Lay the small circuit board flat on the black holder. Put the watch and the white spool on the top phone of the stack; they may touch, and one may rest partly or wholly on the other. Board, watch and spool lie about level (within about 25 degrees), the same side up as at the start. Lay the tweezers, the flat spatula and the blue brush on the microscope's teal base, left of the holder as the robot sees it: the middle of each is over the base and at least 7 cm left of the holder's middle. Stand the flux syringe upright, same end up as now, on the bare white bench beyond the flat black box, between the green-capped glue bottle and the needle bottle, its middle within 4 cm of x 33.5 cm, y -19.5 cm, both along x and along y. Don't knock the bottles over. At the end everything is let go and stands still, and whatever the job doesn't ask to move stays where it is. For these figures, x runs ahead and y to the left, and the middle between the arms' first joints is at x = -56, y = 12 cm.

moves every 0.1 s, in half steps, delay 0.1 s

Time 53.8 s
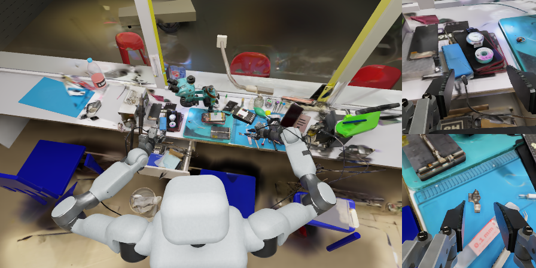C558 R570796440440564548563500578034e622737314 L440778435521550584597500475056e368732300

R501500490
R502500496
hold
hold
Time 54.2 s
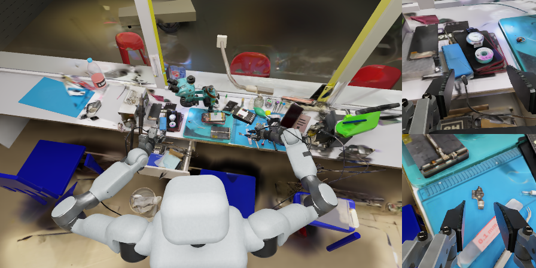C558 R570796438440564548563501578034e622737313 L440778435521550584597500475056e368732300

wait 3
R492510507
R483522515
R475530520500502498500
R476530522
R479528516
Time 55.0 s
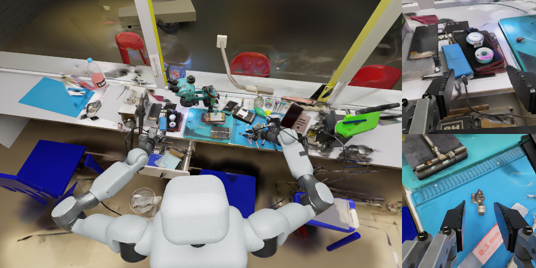C558 R567800441441564549564500577034e620739315 L440778435521550584597500475056e368732300

R485526513
R493522511
R495520508
R496518506
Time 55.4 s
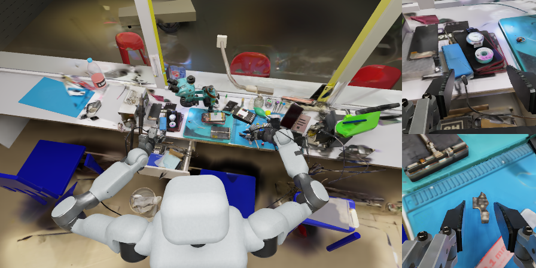C558 R564805443441564549564500577034e617741317 L440778435521550584597500475056e368732300

R496516504
R498510502500502500466
R500506500500502500466
R500506498498500500478
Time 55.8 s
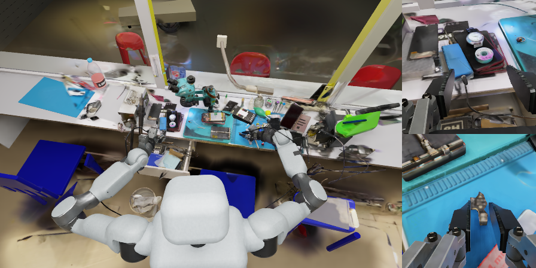C558 R564807445441563550564499576018e616742318 L440778435521550584597500475056e368732300

R500506496498500500484
R502506498498500498484
R500506498500500498484
R500492498
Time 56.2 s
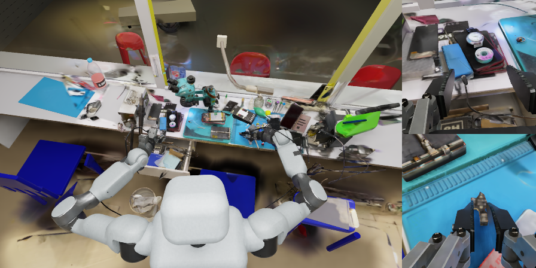C558 R564807444441564550564499576018e617742318 L440778435521550584597500475056e368732300

R500480498
R500458500
R498438502
R496452506
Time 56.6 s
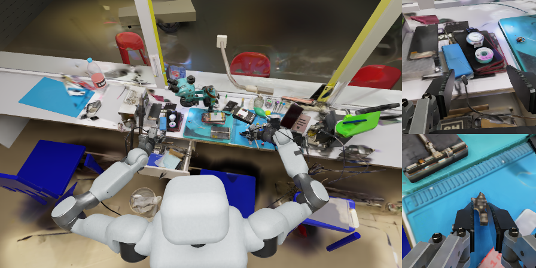C558 R564803443442565549565500576018e618741317 L440778435521550584597500475056e368732300

R496476506
R498492502
R498494502
R498494502
R498494502
R498494502
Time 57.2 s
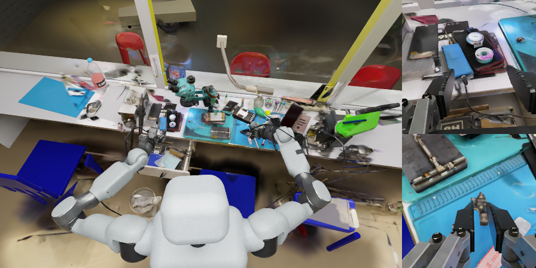C558 R564799444442564550564499577018e619739317 L440778435521550584597500475056e368732300

hold
hold
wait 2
R484494497500496500490
R467486494500492500490
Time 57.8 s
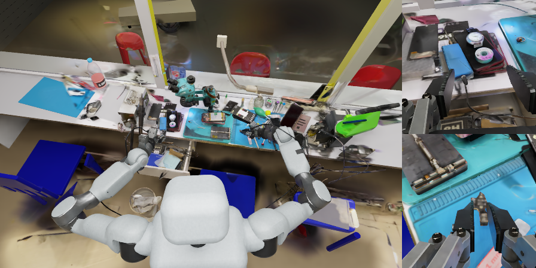C558 R563798444441564549564499577018e618739318 L440778435521550584597500475056e368732300

R445484492500478502490
R431488489498468502490
R435494495498468500490
R438496497500468500490
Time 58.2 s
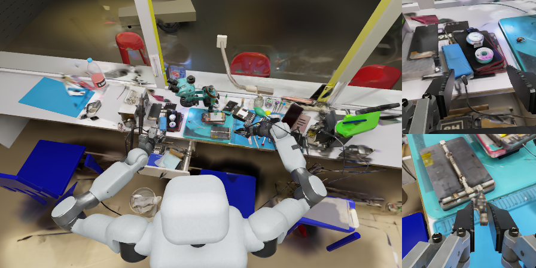C558 R551795441433564538550500587018e615739324 L440778435521550584597500475056e368732300

R444500496500470500490
R450504498500474498490
R458506499500478498490
R460506497500480500490
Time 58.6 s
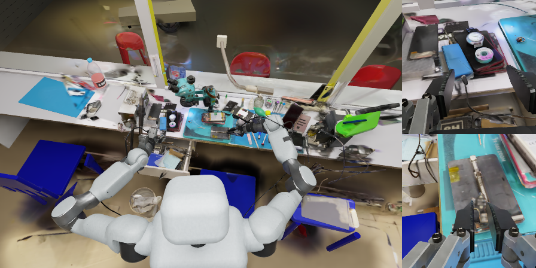C558 R539794440426564523529500596018e607738334 L440778435521550584597500475056e368732300

R468510498500488500490
R474512498500494500490
R484510497
R486512497
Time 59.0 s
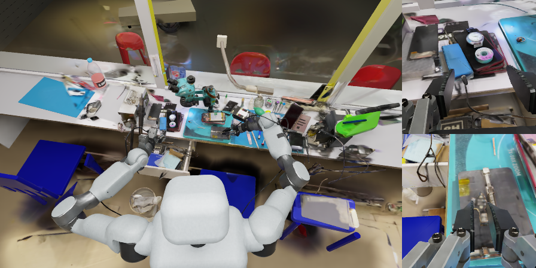C558 R532795439424563517521500598018e602738338 L440778435521550584597500475056e368732300

R488514499
R486516495
R490518495
R494520494
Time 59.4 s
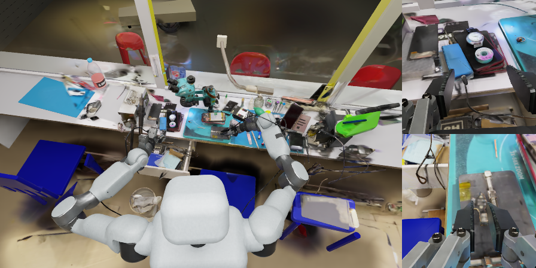C558 R530796439424563517521500598018e601738339 L440778435521550584597500475056e368732300

R494518496
R498520496
R500522498
R502520498e500494504
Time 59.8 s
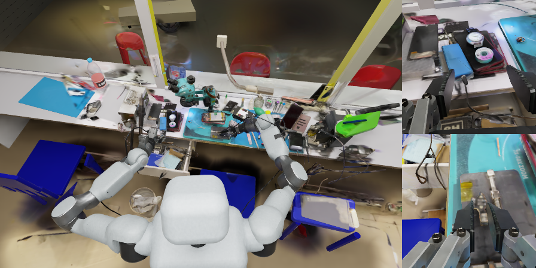C558 R529798439424563517521500598018e600739339 L440778435521550584597500475056e368732300

R500514498498500498514e502492504
R506508500500500496511
R506504502500502498508
R504504500
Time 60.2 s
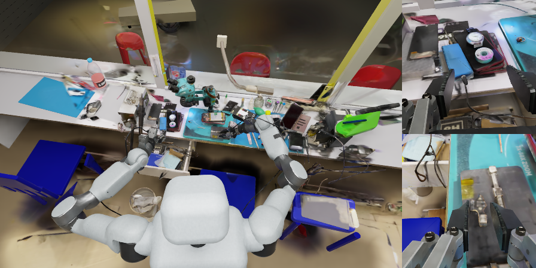C558 R529800439425563516521500598027e600738339 L440778435521550584597500475056e368732300

R502504498
R502504498
R502504498
hold
hold
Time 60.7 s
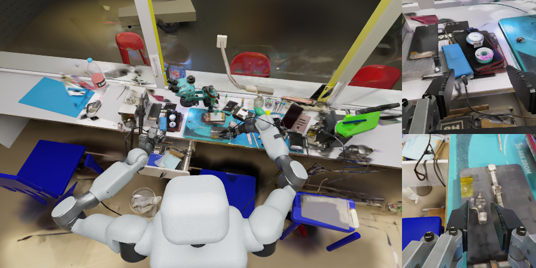C558 R529800439425564516521500598027e601738339 L440778435521550584597500475056e368732300

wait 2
R502484500
R504468500
R520454497500508502508
R534448493502516502508
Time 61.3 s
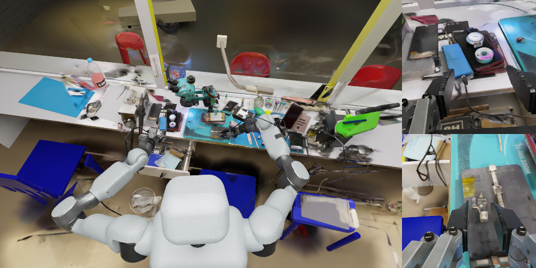C558 R530797438425564517523501597028e603737337 L440778435521550584597500475056e368732300

R541470489502526500505
R535490483502532500500
R530502478500532500500
R530504478500532500500
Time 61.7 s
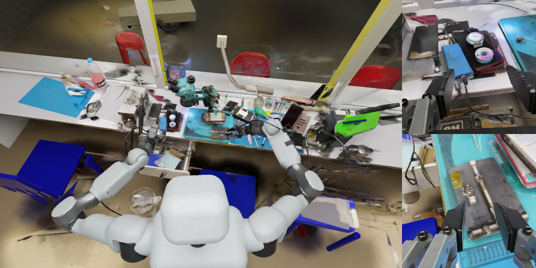C558 R540793438431564534544500590034e615737325 L440778435521550584597500475056e368732300

R531502482500534500500
R531504480500534500500
R531502480502534502500
R531504480502534502500
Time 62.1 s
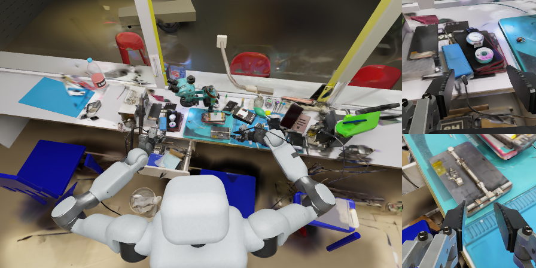C558 R549794435444564553569500572034e623738310 L440778435521550584597500475056e368732300

R533506481500534500500
R533504481500534500500
R533502483500534500500e517488461
R533502481500534500500e516484469
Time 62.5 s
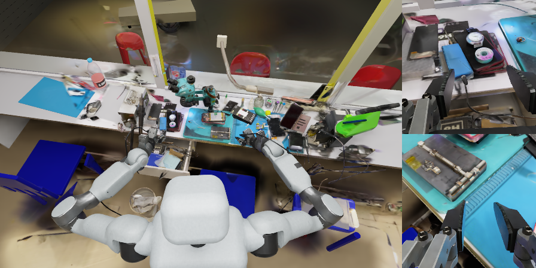C558 R558795432461564566586500551034e626738300 L440778435521550584597500475056e368732300

R533502483500534500500
R531506482500534502500
R531502486502532502500
R531502486500532500500
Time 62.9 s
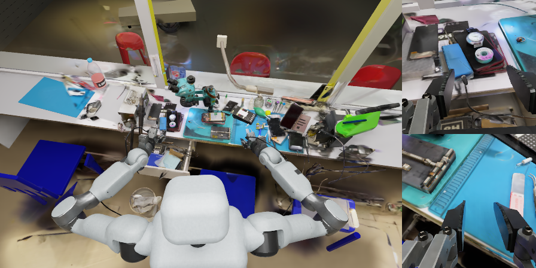C558 R566797430477564573596500529034e628737295 L440778435521550584597500475056e368732300

R527500488500524500500e506492496
R517500491502516502500e508484499
R514500497502510500500
R508498497
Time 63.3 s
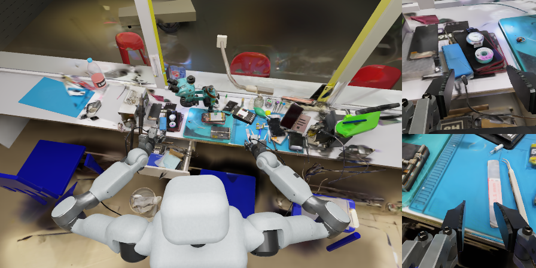C558 R572797427490564576599500513034e629737293 L440778435521550584597500475056e368732300

R514500497500504500500
R514500497
R510498499
R514498499e510478499
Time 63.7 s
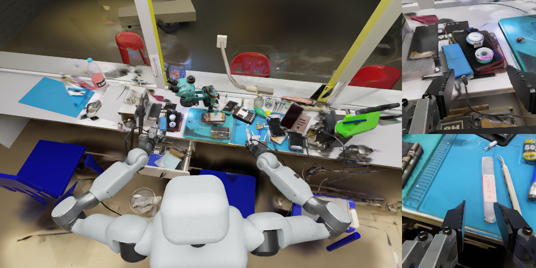C558 R574798426492564576599500511034e629736292 L440778435521550584597500475056e368732300

R512498499e510478499
R512498499
R512498499
R510498501
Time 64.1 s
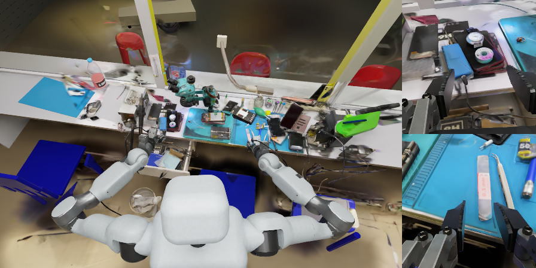C558 R576798425492564576599500511034e631733291 L440778435521550584597500475056e368732300

R506500502
R504500502
R504500502
R502498504
R502498504
hold
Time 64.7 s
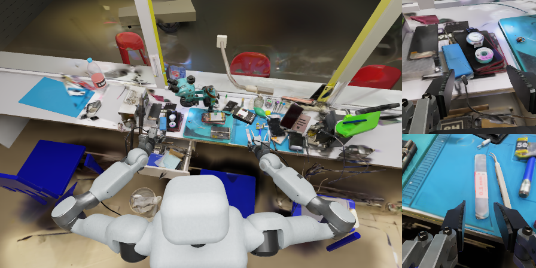C558 R577798425492564576599500511034e631732291 L440778435521550584597500475056e368732300

hold
hold
R499506514
R498514526
R498524528500502500500
